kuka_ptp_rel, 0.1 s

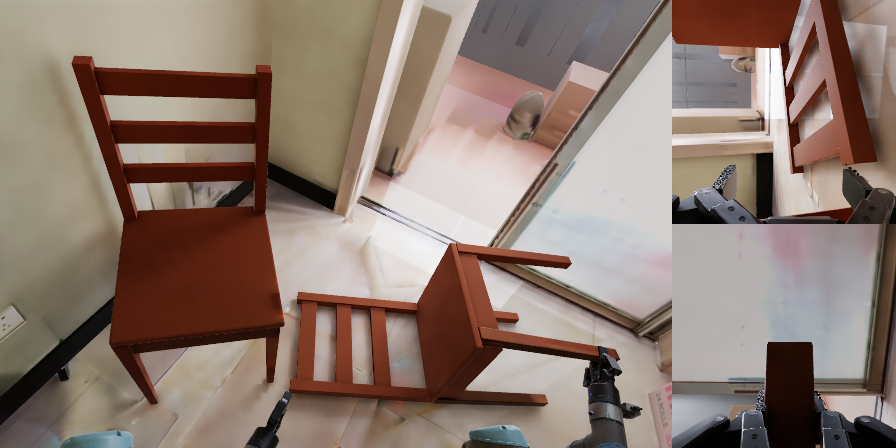R joints 8 -53 80 -208 -30 -89, 461 -984 425, 93 -38 0, 0 0 -100, 34. L joints 8 -84 131 -29 37 76, 406 -71 157, 87 -45 -19, -17 10 -98, 87. Camera -10 8 1447, 66 -15 -74, -5 -99 16

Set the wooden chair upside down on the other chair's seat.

R: PTP_REL {A1 0.03, A2 -0.10, A3 -0.02, A4 0.02, A5 -0.01, A6 -0.04}
R: GRIP(0.3)
L: GRIP(87.6)
